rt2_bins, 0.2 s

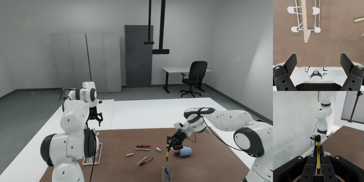R 319 -87 269, -59 77 -24, 79 61 3, 9. L 513 436 337, -15 -3 -99, 5 -100 3, 88. Camera -411 180 976, 93 -7 -36, -7 -100 0

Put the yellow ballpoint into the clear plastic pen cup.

0 128 128 128 129 128 128 255 128 128 128 128 128 128 1
